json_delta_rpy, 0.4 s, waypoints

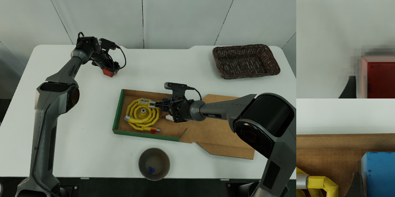R 356 -103 48, 53 -7 -85, -14 -99 -1, 59. L 570 202 41, 26 -14 -96, -45 -89 1, 74. Camera -1 17 750, 49 -1 -87, -2 -100 0

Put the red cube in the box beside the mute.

{"right": {"position": {"x": -8.0, "y": 1.9, "z": 37.4}, "rotation": {"roll": 0.6, "pitch": -0.2, "yaw": -0.2}}, "left": {"position": {"x": 3.4, "y": 0.2, "z": 1.3}, "rotation": {"roll": 0.0, "pitch": -1.1, "yaw": -0.6}, "grip": 0.37}}
